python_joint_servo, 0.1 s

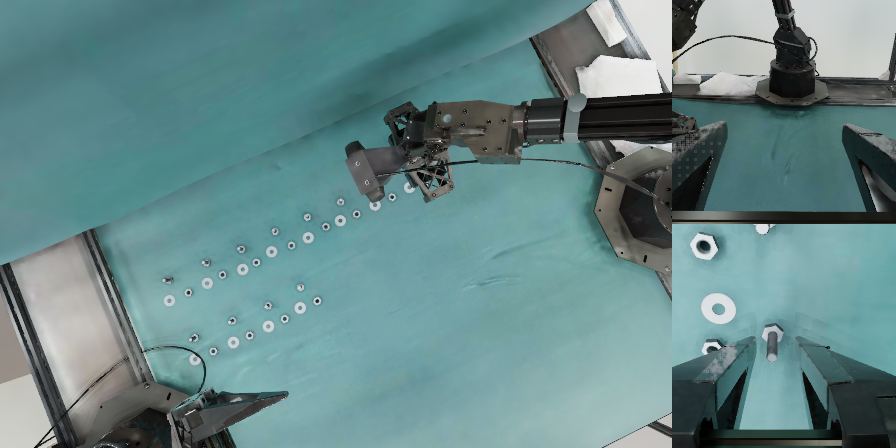R joints -36 24 10 -1 55 -35, 246 -120 29, 1 0 -100, 100 1 1, 21. L joints 1 -57 69 -2 -15 1, 8 183 307, 3 -100 3, -100 -3 1, 62. Camera 136 75 760, 10 -5 -99, -42 -91 0
right.servo_j([-0.624, 0.426, 0.183, -0.014, 0.956, -0.620])
right.gripper.move(0.021)
left.servo_j([0.015, -0.989, 1.212, -0.027, -0.255, 0.020])
left.gripper.move(0.062)

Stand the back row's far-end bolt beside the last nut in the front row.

right.servo_j([-0.624, 0.440, 0.188, -0.010, 0.949, -0.618])
